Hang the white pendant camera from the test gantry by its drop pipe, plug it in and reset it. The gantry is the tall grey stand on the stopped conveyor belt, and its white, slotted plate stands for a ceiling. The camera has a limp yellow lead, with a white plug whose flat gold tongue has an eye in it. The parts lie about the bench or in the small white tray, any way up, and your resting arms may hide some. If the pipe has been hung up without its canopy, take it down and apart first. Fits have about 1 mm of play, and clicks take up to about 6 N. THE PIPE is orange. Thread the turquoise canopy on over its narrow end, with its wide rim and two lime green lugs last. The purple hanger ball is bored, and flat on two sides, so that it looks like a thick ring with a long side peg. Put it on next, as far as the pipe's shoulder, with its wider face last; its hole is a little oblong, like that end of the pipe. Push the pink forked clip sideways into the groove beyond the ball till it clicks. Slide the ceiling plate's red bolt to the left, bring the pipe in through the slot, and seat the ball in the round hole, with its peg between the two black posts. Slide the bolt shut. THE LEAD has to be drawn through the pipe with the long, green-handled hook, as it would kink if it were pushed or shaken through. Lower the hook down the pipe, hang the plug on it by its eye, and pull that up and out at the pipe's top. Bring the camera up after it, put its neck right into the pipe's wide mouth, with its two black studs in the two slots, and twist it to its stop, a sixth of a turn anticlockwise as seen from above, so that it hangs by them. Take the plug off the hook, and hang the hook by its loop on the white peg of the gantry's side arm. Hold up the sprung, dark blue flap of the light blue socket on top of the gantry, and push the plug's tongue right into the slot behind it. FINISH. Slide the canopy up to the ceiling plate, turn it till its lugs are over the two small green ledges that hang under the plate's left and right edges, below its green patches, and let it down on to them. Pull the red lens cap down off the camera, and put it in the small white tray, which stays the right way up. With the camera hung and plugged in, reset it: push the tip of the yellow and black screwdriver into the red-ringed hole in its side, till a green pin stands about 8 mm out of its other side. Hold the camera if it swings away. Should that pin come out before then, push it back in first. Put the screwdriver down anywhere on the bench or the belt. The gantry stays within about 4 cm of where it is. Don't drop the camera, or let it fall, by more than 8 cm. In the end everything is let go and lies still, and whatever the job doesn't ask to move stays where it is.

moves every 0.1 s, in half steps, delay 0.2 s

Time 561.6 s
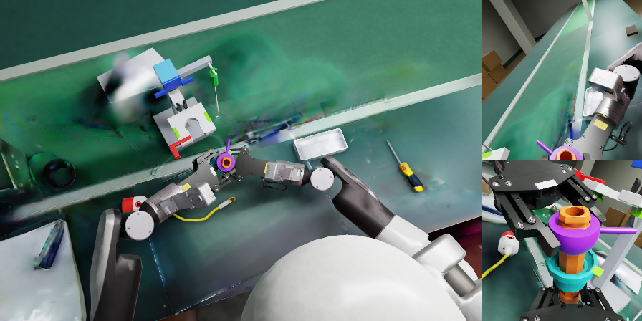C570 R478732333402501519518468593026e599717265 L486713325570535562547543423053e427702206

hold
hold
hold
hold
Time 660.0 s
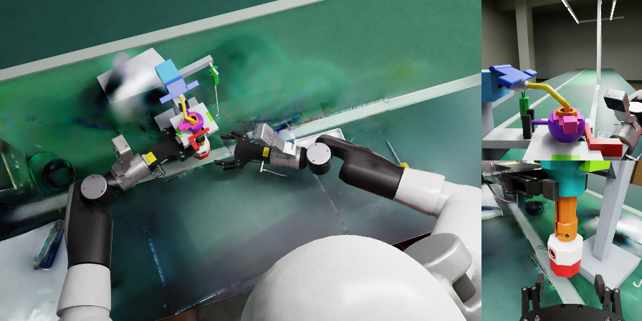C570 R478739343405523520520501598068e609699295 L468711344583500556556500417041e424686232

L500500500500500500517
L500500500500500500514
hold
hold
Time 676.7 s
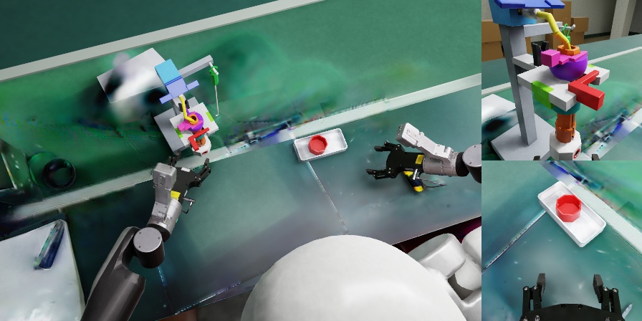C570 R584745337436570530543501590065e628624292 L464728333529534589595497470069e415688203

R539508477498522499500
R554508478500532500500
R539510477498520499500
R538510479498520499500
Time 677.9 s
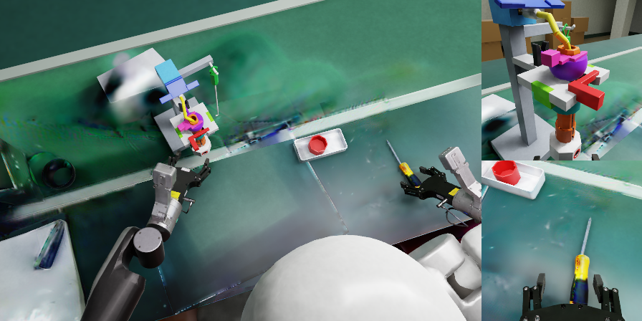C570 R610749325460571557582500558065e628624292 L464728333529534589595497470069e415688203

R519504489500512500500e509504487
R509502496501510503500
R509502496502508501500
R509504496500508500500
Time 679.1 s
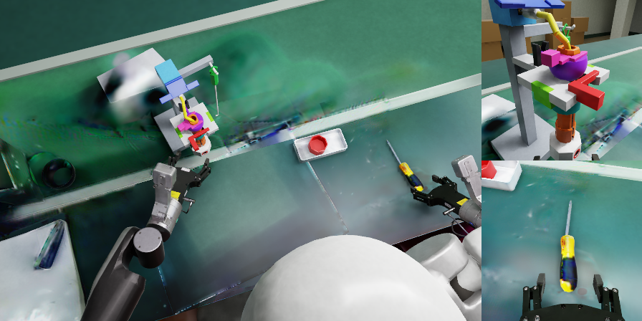C570 R618751321468572562589500545065e630626290 L464728333529534589595497470069e415688203

hold
R491514513500498500480
R487526522500496500480
R483526525500496500487
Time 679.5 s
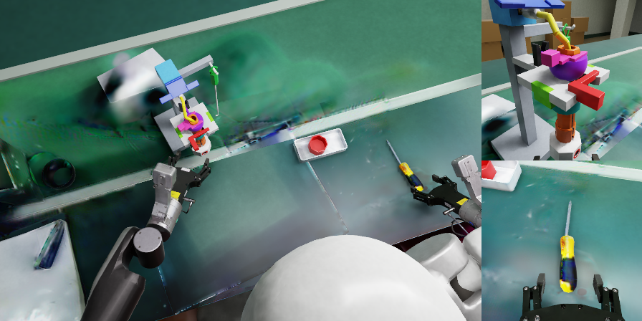C570 R618751322469572562589500545062e630626290 L464728333529534589595497470069e415688203

R490516515
R492512512
R494514512
R491512513
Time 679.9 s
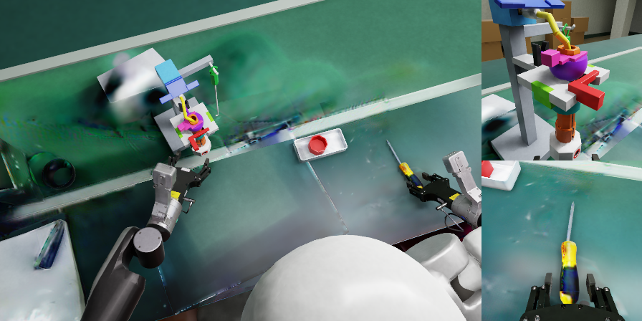C570 R616755325468572561588500547047e631629290 L464728333529534589595497470069e415688203

R494510512
R494512512
R494512512
R492510512
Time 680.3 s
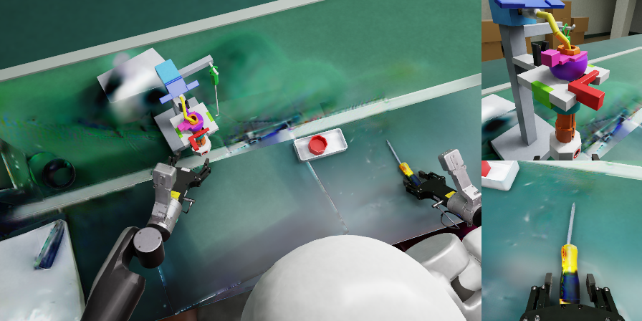C570 R614758327468572561588500547047e632631291 L464728333529534589595497470069e415688203

R496508507
R498504504
hold
hold
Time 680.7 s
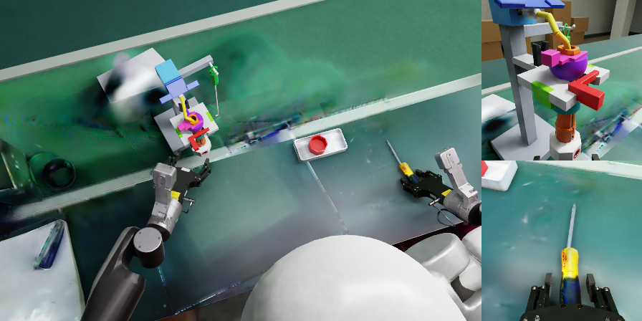C570 R614760329467572561588500547047e632633291 L464728333529534589595497470069e415688203

hold
R499500502500500500460
R499500502500500500460
R499500502500500500466
R499500502500500500474
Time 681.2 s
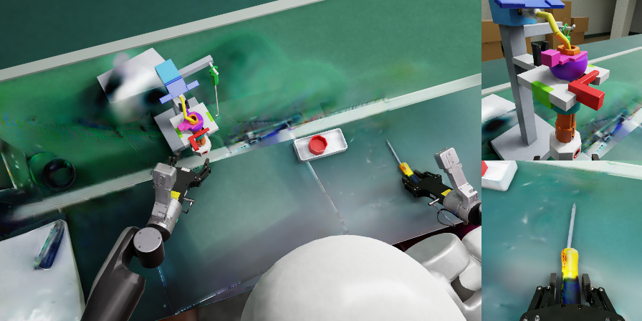C570 R614760329468572561588500547031e632633291 L464728333529534589595497470069e415688203

R499500502500500500474
R499500502500500500474
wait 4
R489456499499498502490
R479412498497498505490
R461428498496498512490
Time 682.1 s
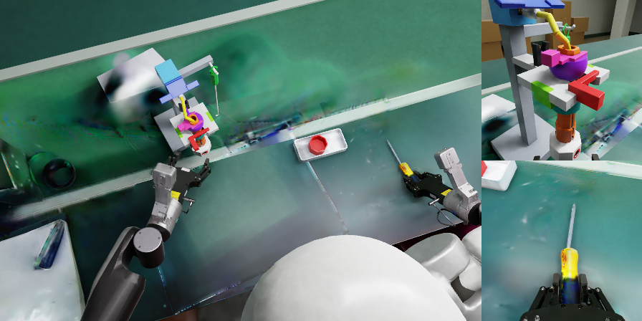C570 R613758329467572561588501547027e632632291 L464728333529534589595497470069e415688203

R440466494492496516490
R426486492490494520490
R453488499494496512490
R453492496494496512490
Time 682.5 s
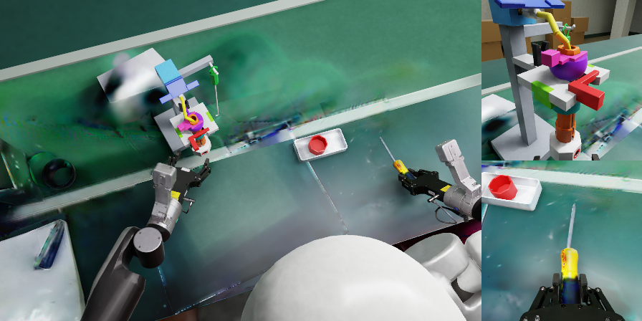C570 R603748327459572556587511549027e630622287 L464728333529534589595497470069e415688203

R438492494492496516490e496500507
R424490491490496520490e497504510
R452496489491496513490
R451496491493496514490
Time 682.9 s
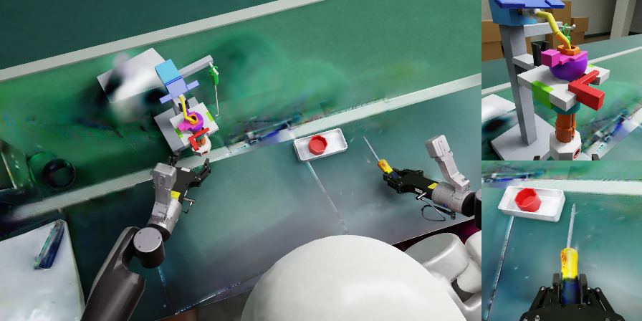C570 R592746327450570551584523550027e630621287 L464728333529534589595497470069e415688203

R438496489491496518490
R420492489489494521490
R447494494494496512490
R447492494494496512490
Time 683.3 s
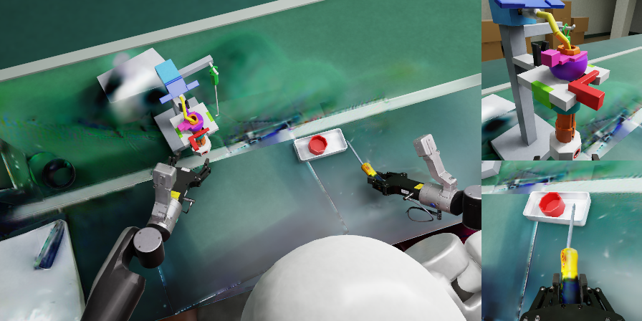C570 R580746324441567545579536550027e630623288 L464728333529534589595497470069e415688203

R437492488491496518490
R423490488489496521490
R448494492493496514490
R449492490495498515490
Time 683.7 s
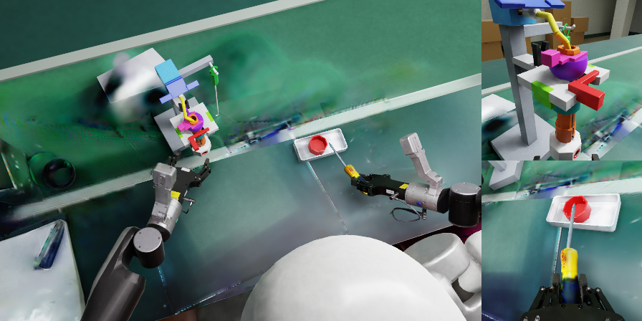C570 R568744322433563540573547549027e631626288 L464728333529534589595497470069e415688203

R437492484492500521490
R423490479490498524490
R448494487493498514490
R449492486495500515490
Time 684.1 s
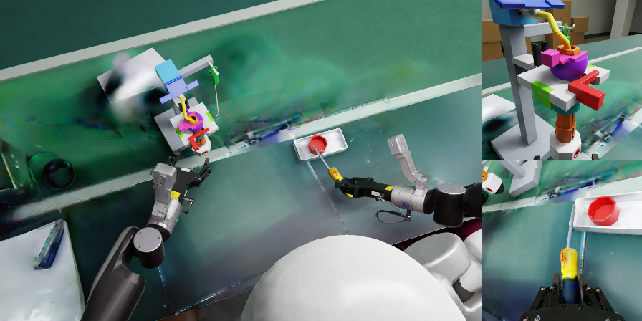C570 R557743320426556536567558547027e632631290 L464728333529534589595497470069e415688203

R437490482493502519490
R425490476491502522490
R450492484495500515490
R450492484494500517490
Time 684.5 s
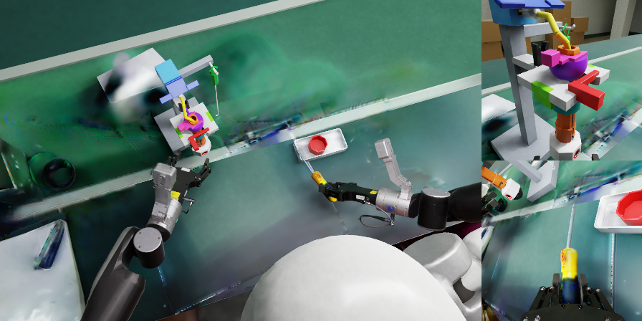C570 R545742317420549534559568543027e633638292 L464728333529534589595497470069e415688203

R440490481492502521490
R427490476491502522490
R450492484495502515490
R450492484495502515490
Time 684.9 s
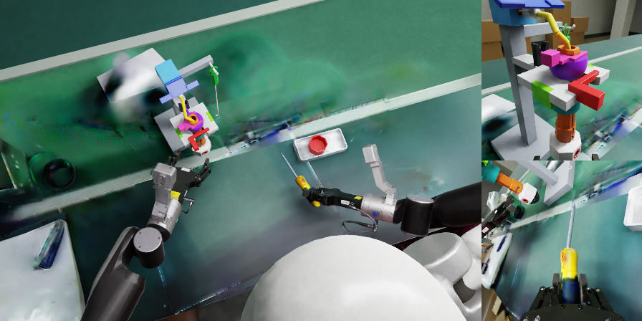C570 R534741313414540533551577539027e633646294 L464728333529534589595497470069e415688203

R438492480493502519490
R428490475490502524490
R452492485494502517490
R450490484495500515490
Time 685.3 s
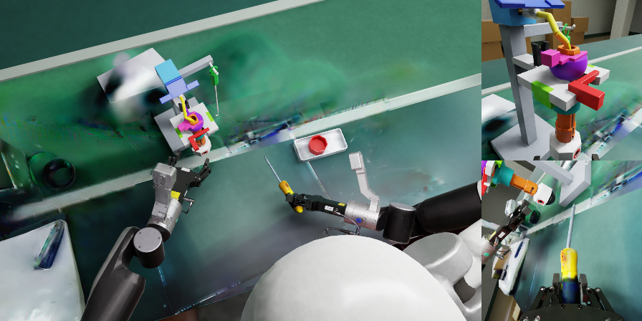C570 R523739309411531532541585534027e631657296 L464728333529534589595497470069e415688203

R440490481493502519490
R427488476493502523490
R453492483495502515490e488554492
R453492483494502517490e487556487
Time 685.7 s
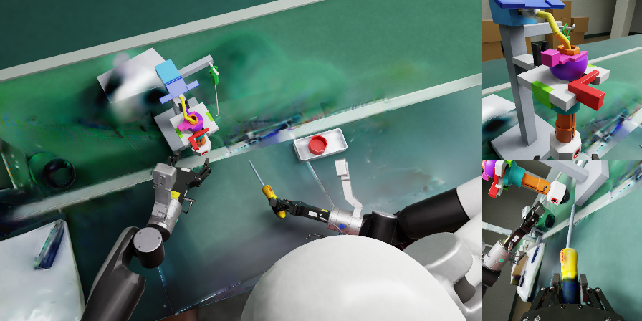C570 R512738306408521532531591529027e628668297 L464728333529534589595497470069e415688203

R445496477491502518490
R437492475490502520490
R453492483494502517490
R462494496496500512490
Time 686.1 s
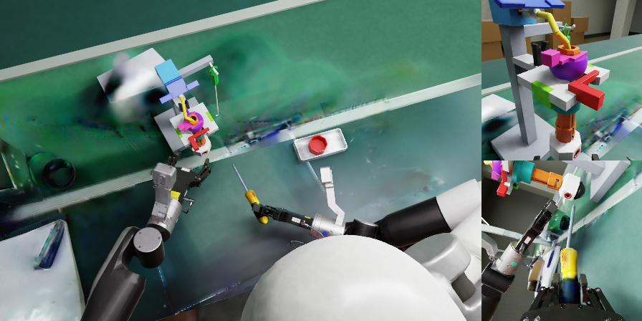C570 R501736302406512533520595524027e624680296 L464728333529534589595497470069e415688203

R468496506496500507490
R470494510498502508490
R476496508499502506490
R481496506
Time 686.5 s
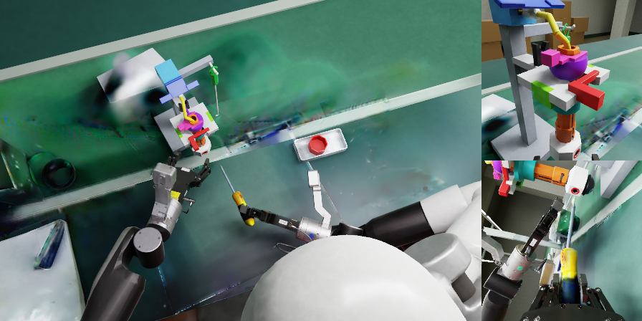C570 R493736302406506533513597521027e619688295 L464728333529534589595497470069e415688203

R484494505500500504490
R484496505
R485496504498500504490
R484496505498500504490
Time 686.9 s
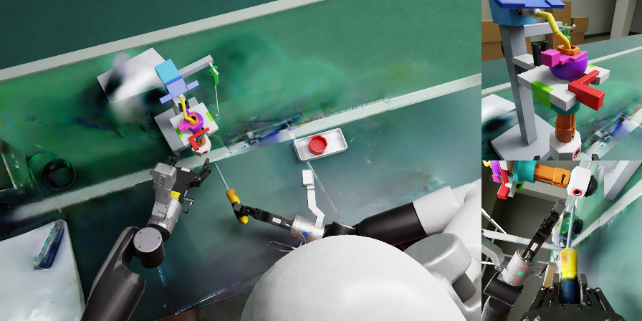C570 R489735303406503534511597520027e617691295 L464728333529534589595497470069e415688203

R489498504
R495496502
hold
hold
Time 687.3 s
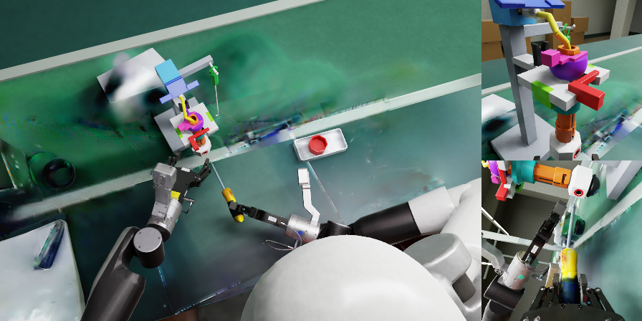C570 R487735304406502534509598519027e615692295 L464728333529534589595497470069e415689203

hold
R498498504499498502490 L505506516
R496500507 L511512532504500502500
R495502509 L513512536
R496502507499498502490 L512512529
R497502505 L510508525
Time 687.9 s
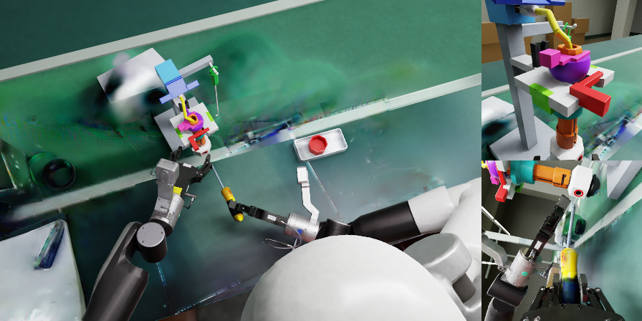C570 R487735305406502533509598519027e615692295 L465729337528534590596498471069e416690206

R500500504 L506506514
R498500504 L505504512
L504506511501502503500
R498500504 L504504513
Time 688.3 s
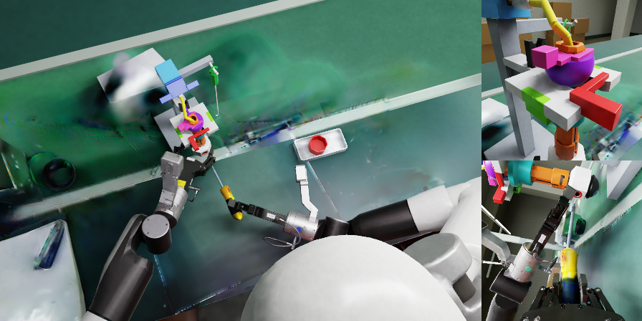C570 R486736305405502533508598518027e615693296 L467731341528533590596498471069e418692210

R499500502499498502490 L504504513
R498500504 L505504512
R498500504 L505506512
L503504508
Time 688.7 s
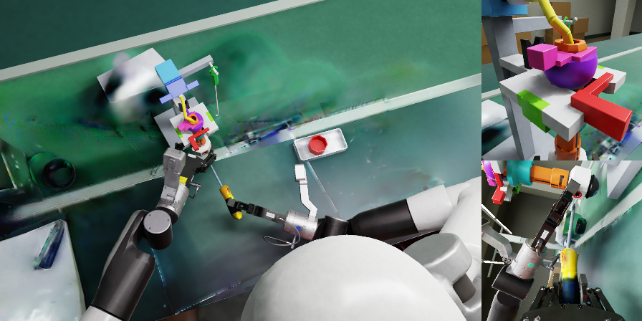C570 R486736306405501532507598518027e615693296 L467732343528533590595499470069e419692212

L503500504
hold
hold
hold
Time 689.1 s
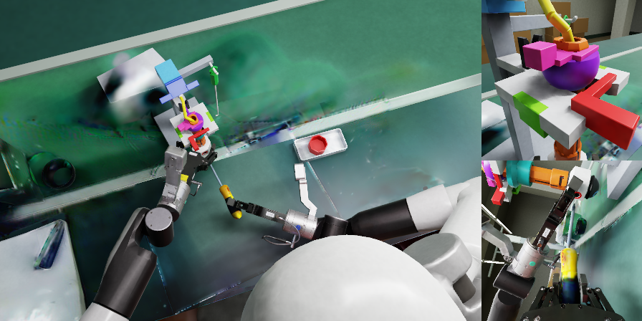C570 R486736306405501532507598518027e615693296 L468732345529533590595499470069e420693214

L502500501500500500460
L502500501500500500460
L500500500500500500460
L498500499500500500460
L498500499500500500460
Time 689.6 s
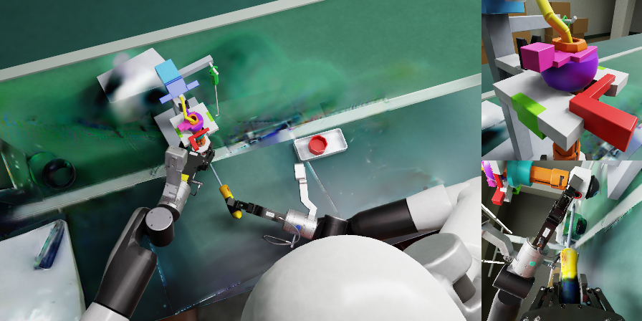C570 R486736306405501532507598518027e615693296 L468732345529533590595499470052e420693214

L500500500500500500460
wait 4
R497502505499500497490
R495504511
R495502513
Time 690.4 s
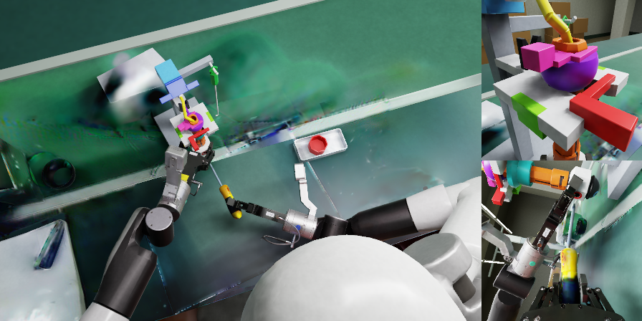C570 R485736306405501532507598518027e614693296 L468732345529533590595499470052e420693214

R495502513
R494502512
R494502512
R494502512
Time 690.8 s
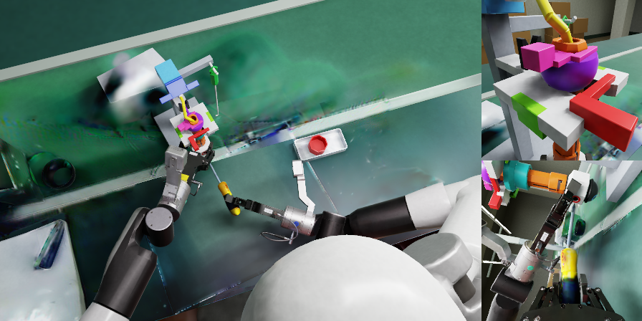C570 R484736309405502532508598517027e614693297 L468732345529533590595499470052e420693214

R494502512
R494502512
R494502512
R496502512
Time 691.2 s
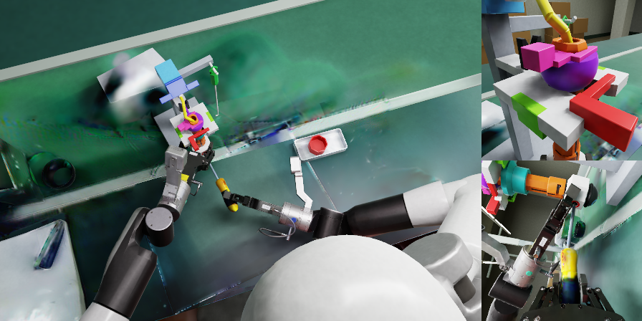C570 R483736311405502532508598518027e613693297 L468732345529533590595499470052e420693214

R496500512
R497500510 L501502498
R497502510 L503502499
R498502508 L504502497
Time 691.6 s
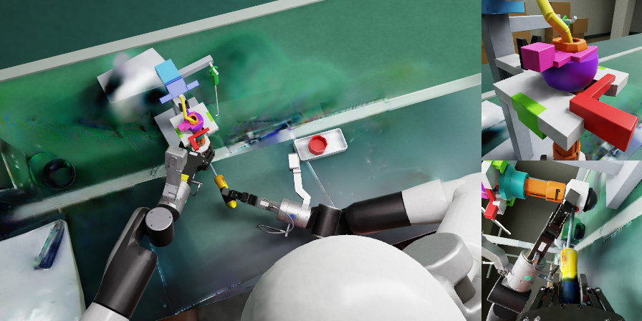C570 R482736313405502532508598518027e612693298 L468732345529533590595499470052e420693214

R498502508 L506504496498502499490
R499502511501502498490 L509504496
R499500511 L509504496
R497500510 L508504497
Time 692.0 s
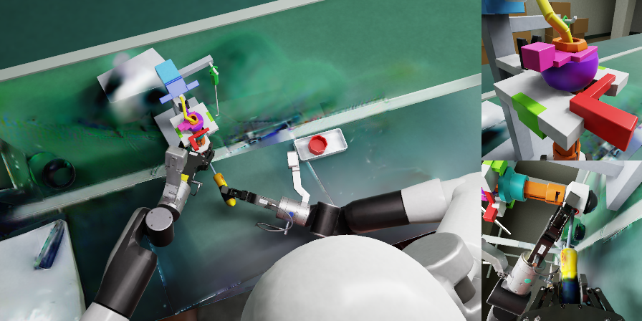C570 R482736314405502531508598518027e612693298 L468732345529533590595500470052e420693214

R498500513 L509504496
R498500513 L509504496
R498500513 L512506495
R499500515503504499490 L515506492497504496490
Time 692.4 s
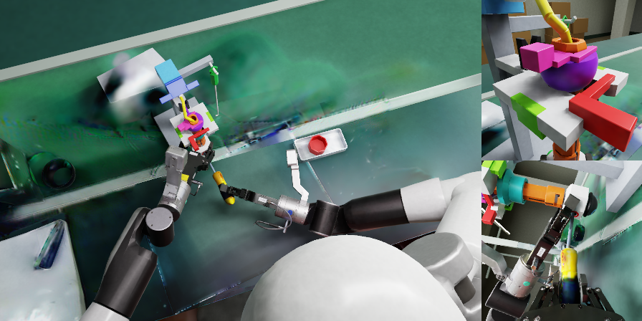C570 R481736315405502531508598518027e612693298 L468732345528533590595500470052e420693214

R500500518 L520508492497506496490
R501500516 L520508492497506496490
R503498517 L520508492
R503498517 L521508490
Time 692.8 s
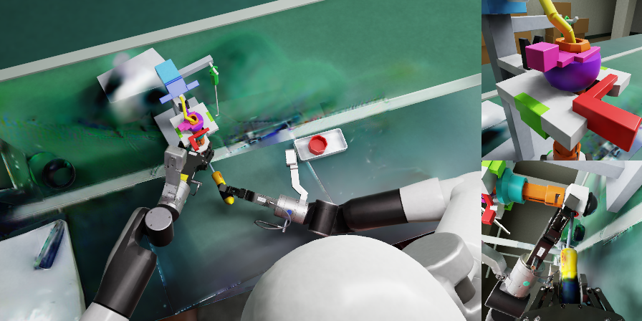C570 R481736315405502531508598518027e611693298 L468732345528533590595499470052e420693214

R503498517 L521508490
R503498517 L520508492
R503498517 L520508492
R503498517 L521508490
R503498517 L521508490
R502498519 L522508491496504498490
R503498521 L525510490496506498490
R502498523503506499490 L526510488497506496490
R503496526503506499490 L529510488497506496490
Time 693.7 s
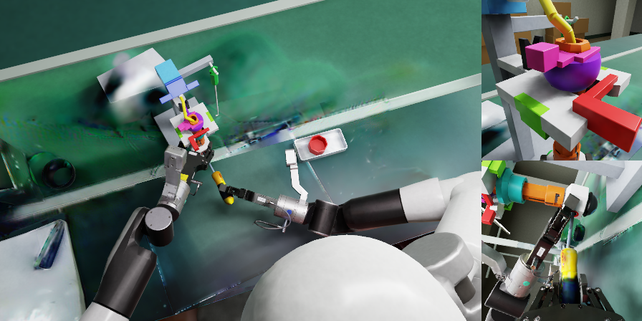C570 R481736315405502531508598518027e611693298 L468732345528533590595499470052e420693214

R503496526503506499490 L529510488497506496490
R503496524503506499490 L529510488497506496490
R503496524503506499490 L529510488497506496490
R503496524503506499490 L529510488497506496490
R503496524503506499490 L529510488497508496490
R503496524503506499490 L529510488496508498490
R503496524503506499490 L529512488496506498490
R503496524503506499490 L529510488496506498490
R503496524503506499490 L529510488497506496490
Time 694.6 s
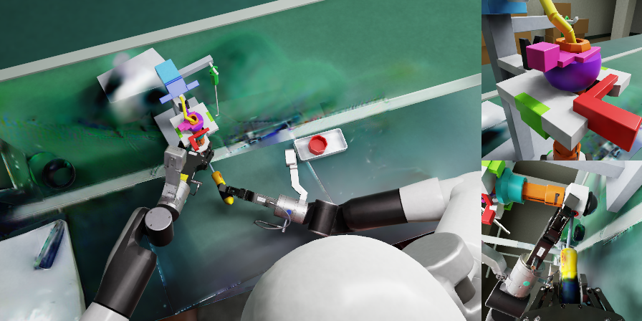C570 R480736315405502531508598518027e611694298 L468732345528533590595499470052e420693214

R503496524503506499490 L529510488497506496490
R503496524503506499490 L529510488497506496490
R504498518 L523510489496506498490
R508498511 L521508490496506498490
R509500505502504501490 L515506492496504498490
R507500499 L510504494
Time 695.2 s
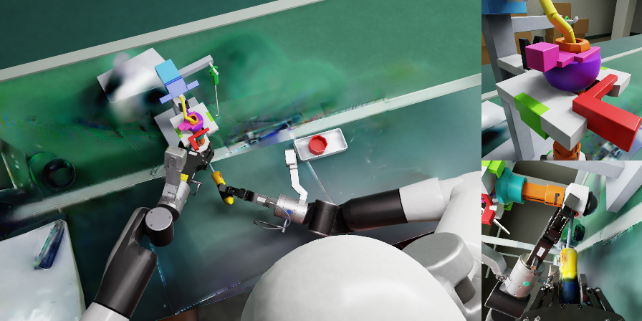C570 R481736315405502531508598518027e611694298 L468732345528533590595499470052e420693214

R507500495500500500490 L504502497500500500490
R507502490 L498502499
R513502478
R517502466 L498502499
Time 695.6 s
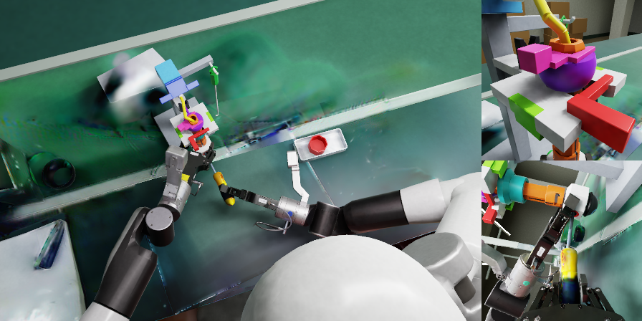C570 R481736315405502532508598518027e612694298 L469732345529533590595499469052e420693214

R514502473
R513504478 L499502497
R513504478 L497502496
R514506476 L499502497
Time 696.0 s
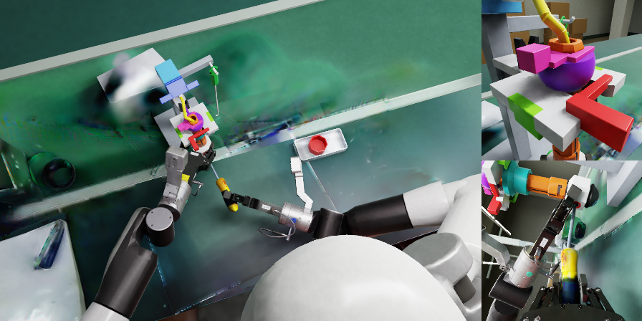C570 R484736310405501532508598518027e613693297 L469732344529533590595499469052e420693214

R510504485
R509504487
R509504487
R510504485
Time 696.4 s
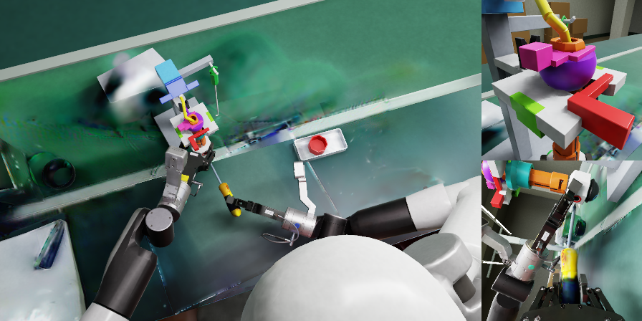C570 R485736307405501532508598518027e614693296 L468732344529533590595499469052e420693214

R510504485 L501502498
R511504483
R509504487
R506504492
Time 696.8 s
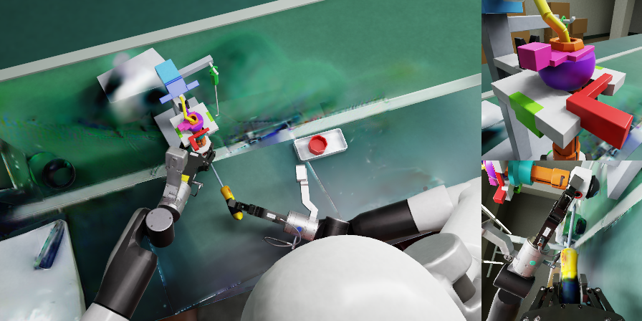C570 R486736305405501532508598518027e615692296 L469732344529533590595499469052e420693214

R504504497
R504504497
R504504497
R502504496
R501502498
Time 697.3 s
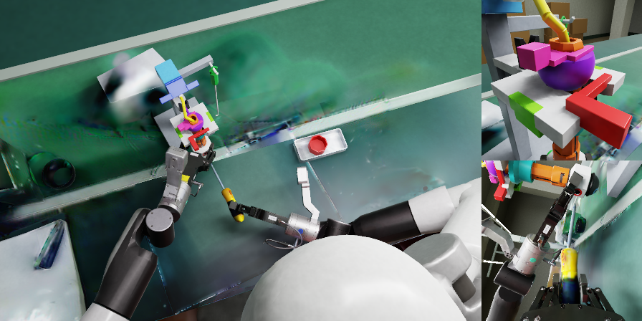C570 R487736304405502532508598518027e615692295 L469732344529533590595499469052e420693214

hold
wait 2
L499500497500500500519
L499500497500500500519
L500500500500500500516
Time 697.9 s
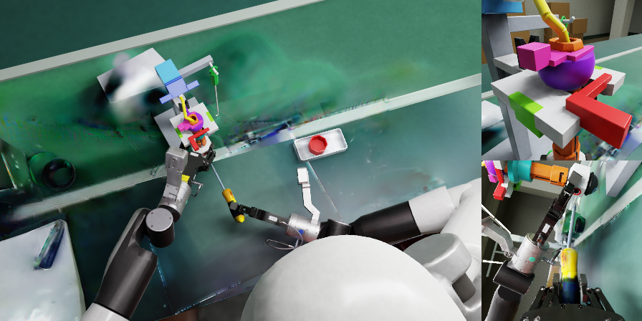C570 R487736304405502532508598518027e616692295 L469732344529533590595499469052e420693214

L501494503
L501494503
L501496503
L501496503
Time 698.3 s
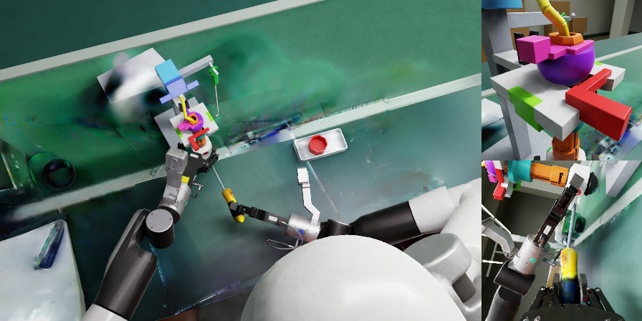C570 R487736304405502532508598518027e616692295 L469733344529534590595499469069e420693213

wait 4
R502504505511492492490 L495496488
R504508509522484484490 L491492478
R506506519527482482490 L488490471
R504506518529482483490 L488490470
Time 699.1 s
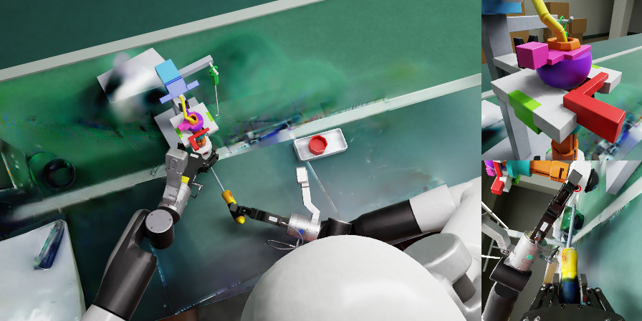C570 R487737303404504528511597523027e616691296 L468732343530533590595499469069e419692212

R504506518530482481490 L486492470
R506508519528482480490 L482494473500502500500
R505504521527482482490 L479496480500508500500
R504504518529482483490 L476498486501510498500
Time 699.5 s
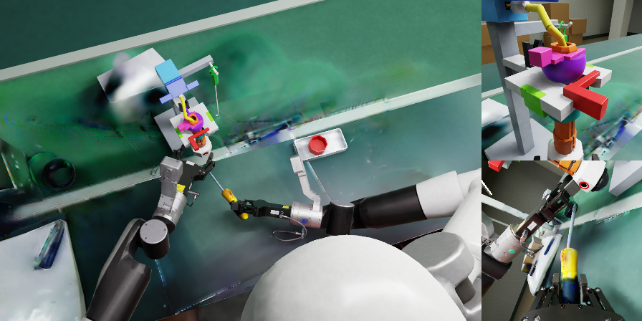C570 R489739305402513516519588543027e617684300 L466730337530533590595499469069e417690207

R504506520529482483490 L470500494503508499500
R505506521527482482490 L471502499500508500500
R505506521529482483490 L472504502500508500500
R505506521529482483490 L473502504503508499500
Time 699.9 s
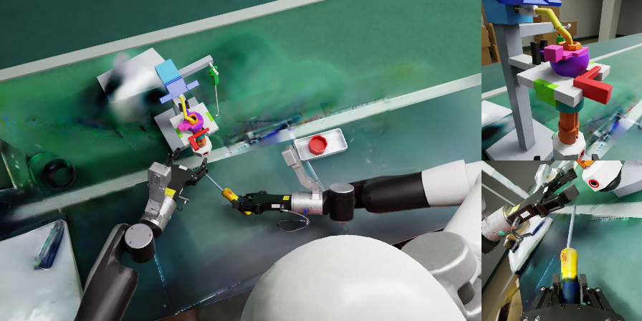C570 R490741307403523506522575562027e618679303 L463729334537532587592499462069e414688204

R504506518528482480490 L473504504503508499500
R505504521530482481490 L475504505502510501500
R504502520529482483490 L475504505502510501500
R504504520526482484490e501494503 L477504506501508498500
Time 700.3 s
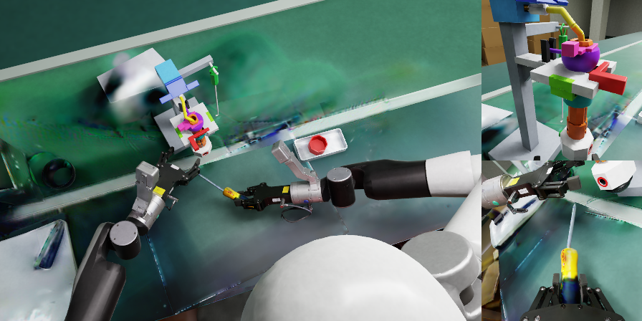C570 R491744310407536498521558579027e618675305 L458730335543530585589498455069e414686205

R502502519528482485490e499496502 L477506506501510498500
R504504520529482483490 L479504507503510499500
R504504520527482482490 L477504506502508501500
R501500521528482485490 L479504505500510500500
